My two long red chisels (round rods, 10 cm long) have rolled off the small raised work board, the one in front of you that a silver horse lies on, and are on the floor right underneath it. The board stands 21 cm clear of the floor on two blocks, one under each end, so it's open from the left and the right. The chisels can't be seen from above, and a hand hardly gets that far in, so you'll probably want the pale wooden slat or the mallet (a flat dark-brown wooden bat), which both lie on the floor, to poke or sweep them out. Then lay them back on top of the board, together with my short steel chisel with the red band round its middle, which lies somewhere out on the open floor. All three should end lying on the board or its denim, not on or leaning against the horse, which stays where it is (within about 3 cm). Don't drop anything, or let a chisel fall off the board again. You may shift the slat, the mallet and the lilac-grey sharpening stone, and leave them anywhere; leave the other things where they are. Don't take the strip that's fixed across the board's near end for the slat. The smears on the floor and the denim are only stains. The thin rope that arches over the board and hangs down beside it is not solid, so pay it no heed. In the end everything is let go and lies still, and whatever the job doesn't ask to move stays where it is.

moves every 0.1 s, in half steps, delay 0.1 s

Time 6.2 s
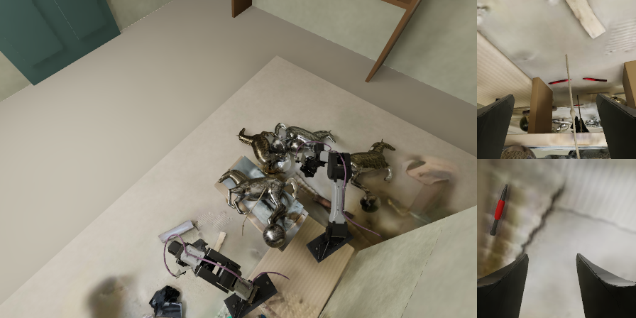C562 R613864422462592512537503593051 L468825294519598511447501585087

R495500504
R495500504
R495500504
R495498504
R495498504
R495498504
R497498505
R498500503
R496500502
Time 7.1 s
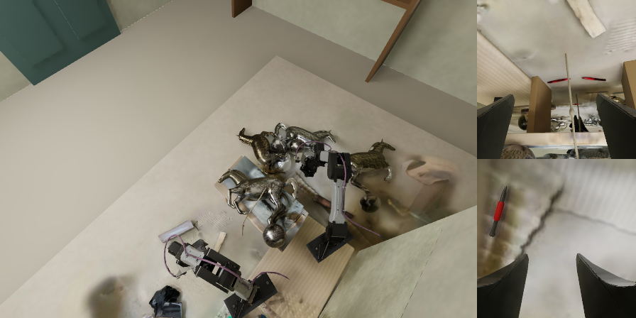C562 R613864423461591513537503593051 L468825294520597511446501584087

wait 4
R473492487504512505500 L491522485502484497500
R448484474507524507500 L484544469505468496500
R440488442499536509500 L482560453505456492494
R442478446499544509500 L487560454504454490494
R455474459504550509500 L484556459505454492493
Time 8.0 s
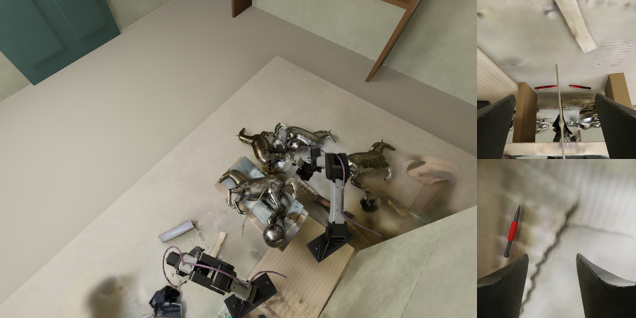C562 R607868419460590519543500590051 L465832289518597516434499575085

R464478460501554510500 L483554460505454492500
R476504449493546507500 L483550463506456490495
R483526444488538504500 L487548465505458492500
R492528452488530500500 L489536476506468494500
R498532470492522497500 L485544479505470496500
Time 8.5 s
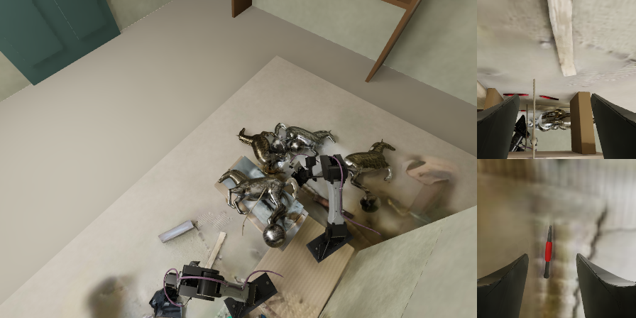C562 R598870411461586533566501575051 L460846279515596526413500549075

R499538483493514496500 L476554478507472497500
R504534486494508494500 L483546482505478496500
R505526492496506495500 L490544486502488497500
R504514505502504497500 L483540494
R505510508503504495500 L482542495
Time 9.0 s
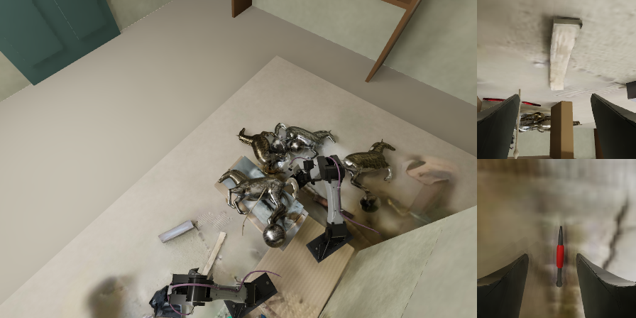C562 R597876408462587533570504571051 L459856274513595530406502535075

R503512502500504496500 L483536494
R504512500 L480528494
R503512499 L480522494
R505514496 L481518497
R504516493499502494500 L482516498502504504500
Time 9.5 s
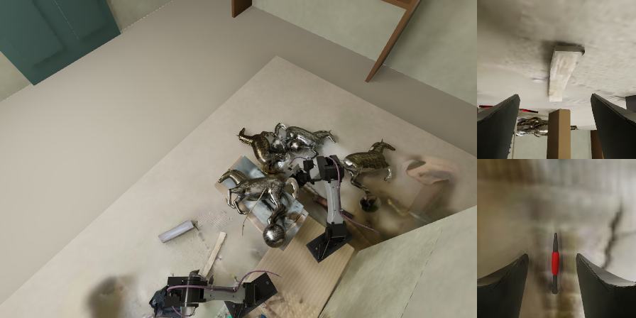C562 R597877410462586534571503571051 L458863273514594530406503533075

R505516492499502494500 L482510498502504504500
R505516489497502493500 L482504498501506506500
R506516487496502495500 L483500501501506506500
R511516486496502495500 L483500501501506506500
R518514487496502495500 L483500501501506506500
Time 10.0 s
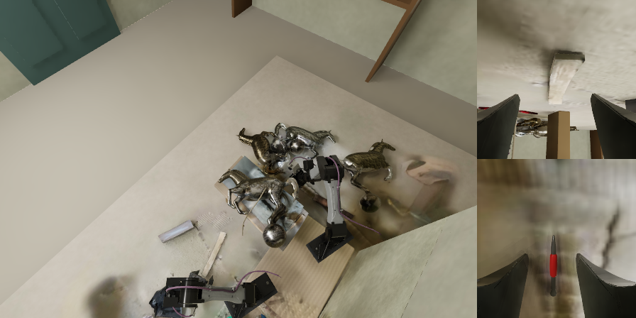C562 R596877411462585536571502571051 L458866272514594530405504532075

R520514487496502495500 L486500500501506506500
R519514486496504495500 L487500501501506506500
R516514486496502495500 L486500500501504506500
R516516486496502495500 L486498500501504506500
R516514486496502495500 L487498501501504506500
R516514486496502495500 L487498501501504503500
R516516486496502495500 L489498502
R516514486496502495500 L487498501501504503500
R516514486496502495500 L487500501501504506500
R516514486496502495500 L487498501501504506500
R516514486496502495500 L490498501
R516514486496502495500 L490498501
R516514486496502495500 L490498501
R516514486496502495500 L490498501
R516516486496502495500 L490498501
R522522476496504495460 L490498501
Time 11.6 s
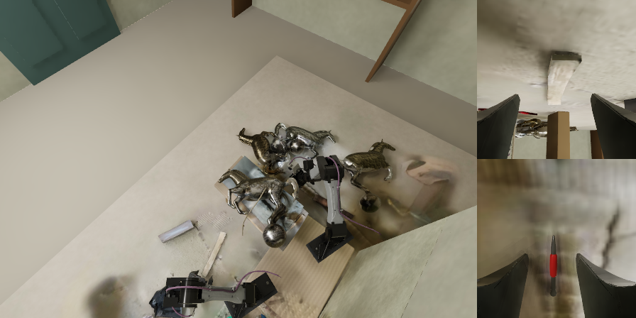C562 R596877411462585536571502571051 L458866272513594530406503533075

R526526467494504494460 L490498501
R523526460492504495467 L490498501
R518526457489502495488 L494500501
R516526453487502494495
R515526455486502496500
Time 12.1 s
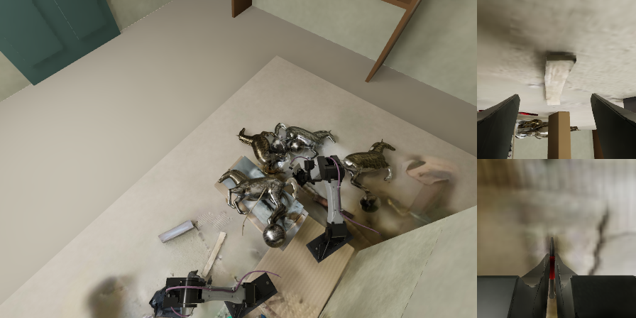C562 R598877413462584539571500570005 L456866272512594531406501534075

R516478460489502495500
R516430468489500495496
R520382468490500496496
R522338507507500497496
R518362531515500498496
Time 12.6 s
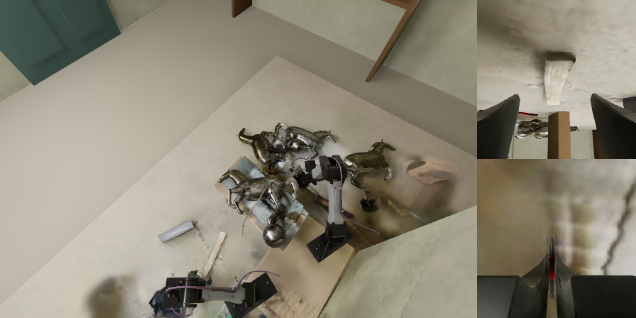C562 R599870404463589528571507570005 L456866272512594531406501534075

R510370514514498497496
R504376479504496493496
R499356468504494493496
R495334490513494491496
R490330494515492491496
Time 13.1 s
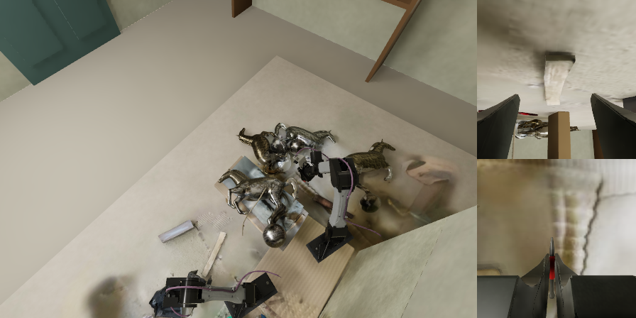C562 R600844404463588530570505571005 L456866272512594531406501534075

R486338489514492490496
R487342491514492490496
R487336499516494489496
R479332496520496491496
R474334488520496491496
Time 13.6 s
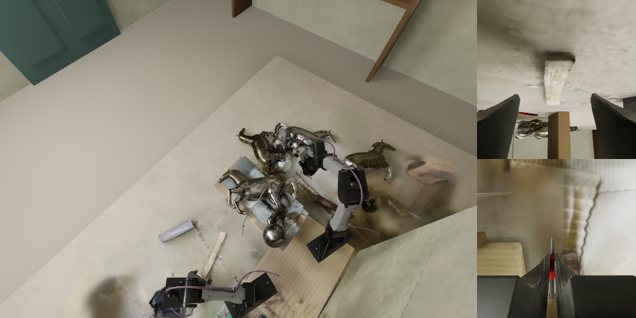C562 R595815399464589528566503575005 L456866272512594531406501534075

R461344472519498493496
R453354463517500492496
R441372448521500490496
R435388442525500487496
R443420437523502486496
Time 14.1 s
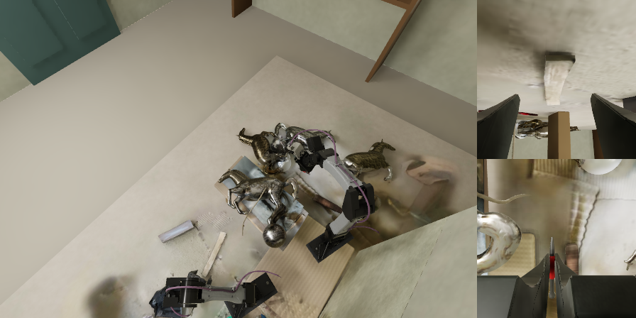C562 R583790391465589531560496580005 L456866272512594531406501534075

R455446440519506486496
R467466441515508484496
R468478439515508484496
R467482441517508485496
R468486442516508486496
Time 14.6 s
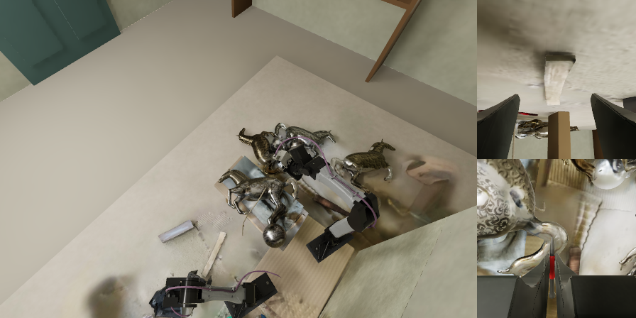C562 R567781378468587537553484583005 L456866272512594531406501534075

R466490450516510486496
R464494456516510486496
R459496460516510486496
R476498478513512487496
R472492480515512488496
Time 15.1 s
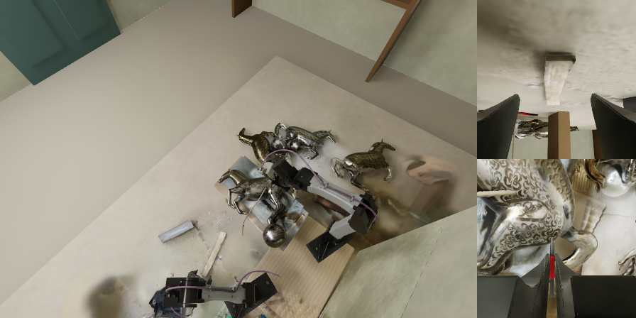C562 R554782366472587540548476584005 L456866272512594531406501534075

R464482475518510490496
R450476463521506492496
R471478479518508495496
R471484482519510496496
R465488477520508494496
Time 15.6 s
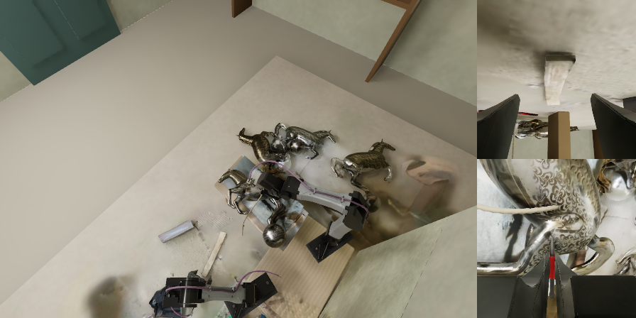C562 R544782358476587544545469584005 L456866272512594531406501534075

R449492465521504492496
R470490481519506493496
R483510494518508497496
R488530500517510499496
R484554492517508496496
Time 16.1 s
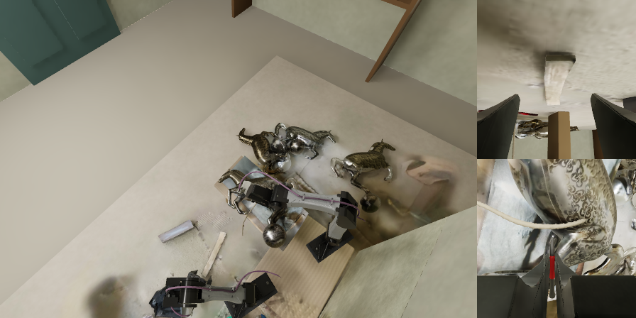C562 R535784351479585548542463583005 L456866272512594531406501534075

R504558490512506489496
R521568501510506488496
R527570513512506493496
R532580516510506492496
R536568514508506488496
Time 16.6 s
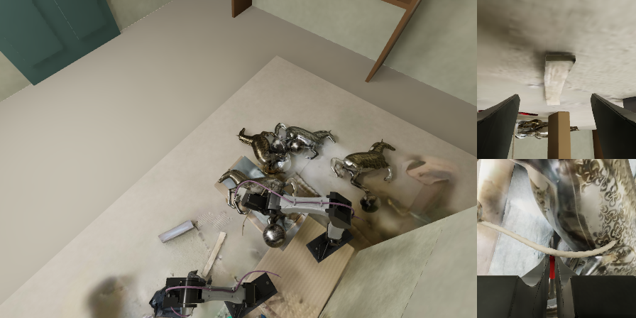C562 R530797349476582551543461582005 L456866272512594531406501534075

R537568517508504488496
R532566520508504491496
R536568521506504490496
R540558519506504487496
R537546517505504489496
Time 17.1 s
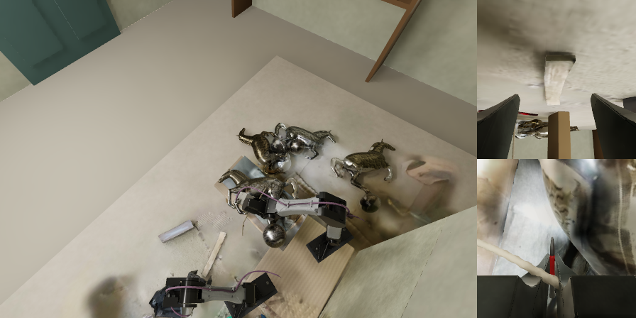C562 R531812350478583552542461582005 L456866272512594531406501534075

R529538514505502492496
R530534512505502492496
R531532511505504492496
R535532508504504490496
R538532508502504489496
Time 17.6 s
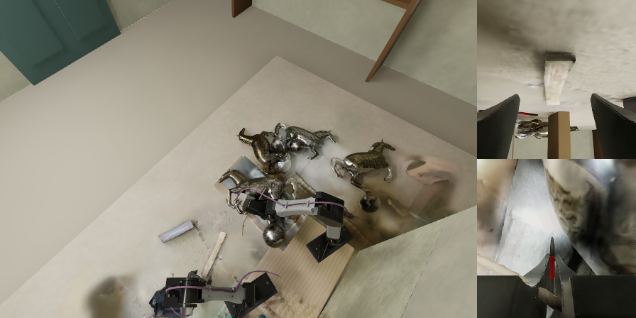C562 R531815350477582553542460581005 L456866272512594531406501534075

R524522503503504492496
R509512501504504498496
R509512501
R512512503504504498496
R512512503502504497496
R514512504502504497496
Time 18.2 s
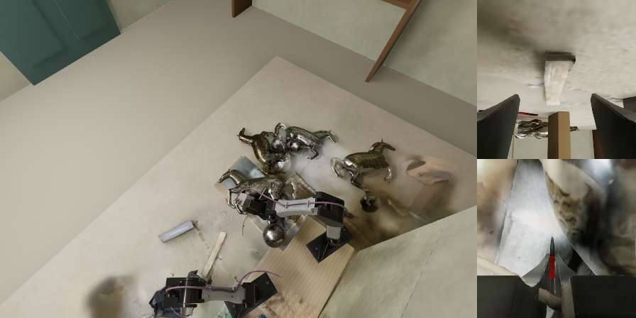C562 R531815351476581553542459581005 L456866272512594531406501534075

R515512502503504495496
R515512502503504495496
R515512502503504495496
R515512502503504495496
R515512502503504495496
R515512502502504497496
R515512502
R515512502
R515512502
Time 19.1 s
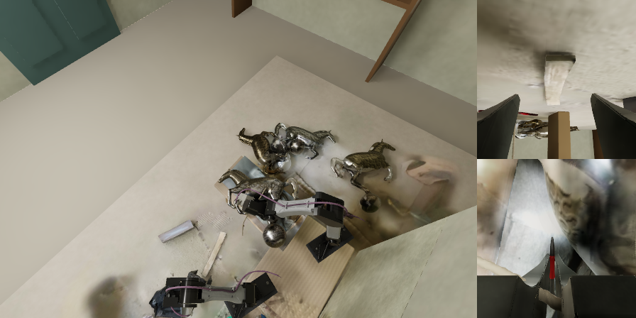C562 R530815351476581554542458580005 L456866272512594531406501534075

R515512502500504496517 L492514516500502500493
R515512502500504496517 L486530534501504503493
R513512501499504497514 L487540532501502503495
R509516494494502498500 L495542526
R508488491494504501500 L500538512
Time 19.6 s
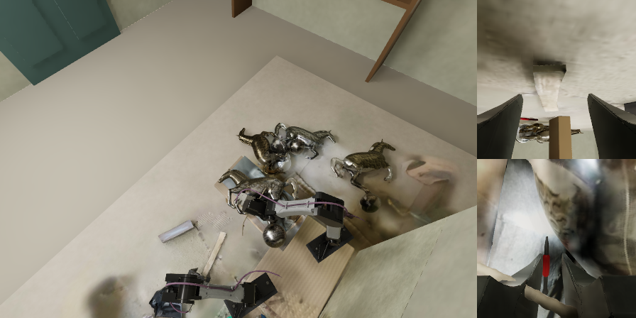C562 R531814352478579557543455578020 L454871276511595530407499537068

R508458491495504504500 L498534506
R505444489497504505500 L497524505
R495416490499502509500 L497522501
R482388491501502513500 L499520494
R468360494504500519500 L501524491
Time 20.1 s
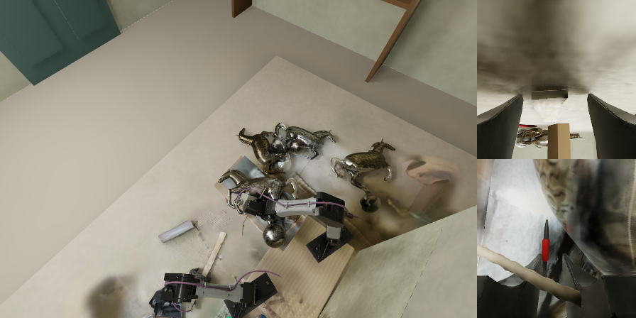C562 R536812350486582555541455579021 L455877276512595531407500536068

R466380497507500523500 L503518492
R477384499507500523500 L505518489
R494384498505500515500 L505518484
R496368500505500515500 L506518483493502500500
R487382501506500520500 L506518483492504502500
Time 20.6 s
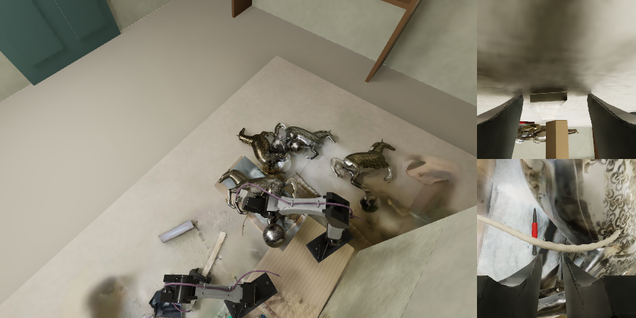C562 R534799349485583554542455579021 L455877277511593534406499535068

R499386509506498520500 L506518483492504502460
R520388513503496514500 L506516483492504502460
R530378519502496511500 L502516482491502504460
R519392519503496514500 L497516482488502504465
R536416525499502516508 L496516481488500504467
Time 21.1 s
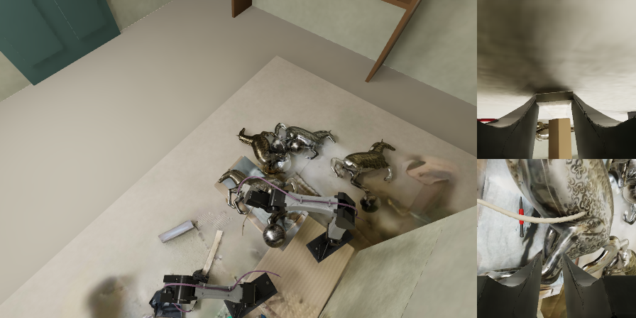C562 R536783350483583554542456579021 L456877277513593535407500536033

R561440527493506515508 L496516481488500504467
R584448532489510514505 L497516482488500504467
R569458518491506511500 L496516481488500504490
R570466514491504511508 L497516482488500504490
R575474520489506510508 L497516482488500504490
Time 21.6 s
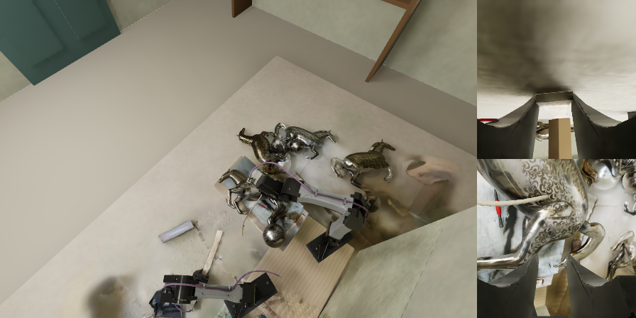C562 R546775356482584551551464578031 L456877277513593535407500536033

R590474527488508511505 L497516482488500504490
R590468527489508514508 L505490492489500502490
R586468522489504514508 L515462502490500501490
R581472518489504514505 L522438510490500501490
R561476508491500511500 L510436514493498503490
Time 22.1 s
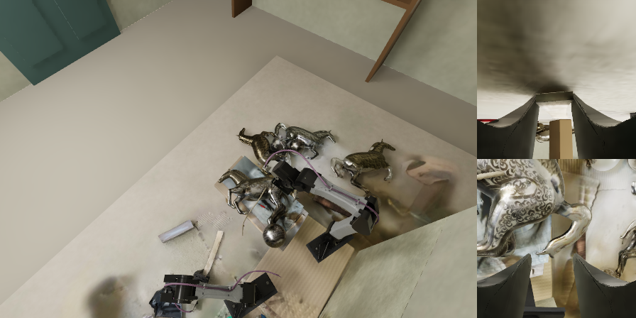C562 R562773364482587546562474574045 L459876276514593533407501536033

R556474512491500513508 L513448532496508507490
R556470519493500515508 L529462544497516505490
R564462529494504517500 L546466558498524503490
R544460516498498515500 L531474544498516503490
R540456519498498518507 L529476544498516506490
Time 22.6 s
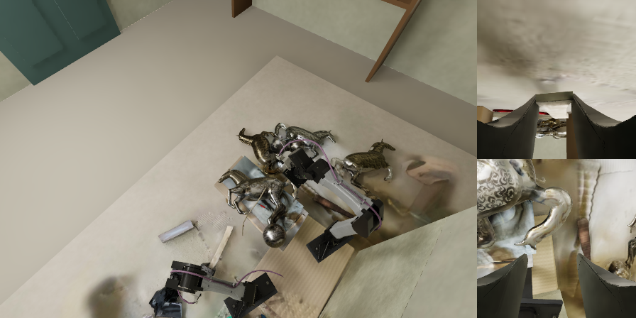C562 R573773370483590540569483570053 L466869284518594530411502545033

R546454525498498518507 L529476552501518510490
R559458533496502517505 L541474562500522507490
R540464526499498513500 L531478548501516506490
R516472512502494511500 L532478547501514506490
R500474500504490509500 L537476554503516507490
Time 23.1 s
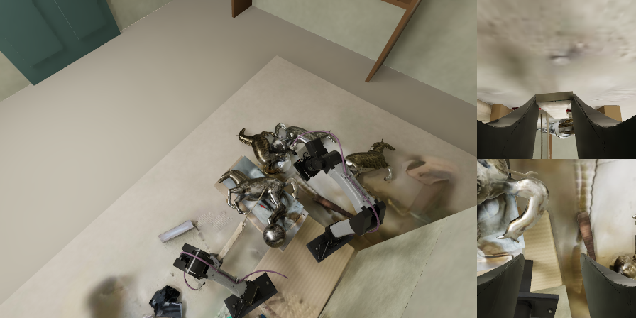C562 R585771376479591535575493565060 L477867294522594526420502561033

R497472498507492507500 L546472565503520507490
R499472497506494506500 L535474553502516504490
R501472498507494504500 L531476555504514505490
R501472498507494504500 L534478562504514505490
R501472498507496504500 L541478574506516506490
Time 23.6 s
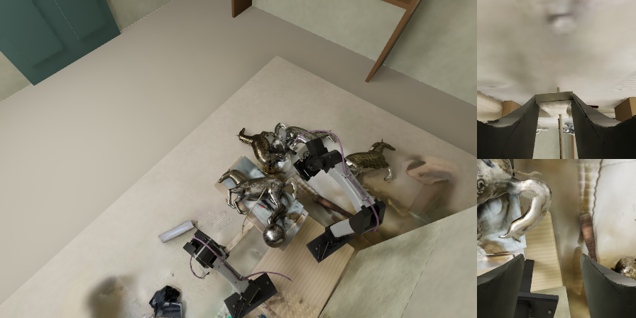C562 R584771376477591533574494567060 L487865304524594522431501572033

R501472498507496504500 L526480564506512506490
R501472498507496504500 L526486564507504504490
R501472498507496504500 L534492565505502503490
R501472498507496504500 L550498567502500501490
R501472498507496504500 L542500553
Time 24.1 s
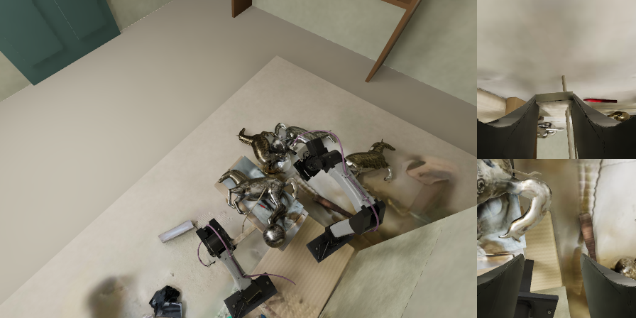C562 R584771376477591533574494567060 L496865313526595520439500579033

R502474501508496505500 L542504546498496499490
R503480499507498504500 L542508539
R502484497505498503500 L540510538497496501490
R501484498 L533508533
R501484498 L522506526498494503490
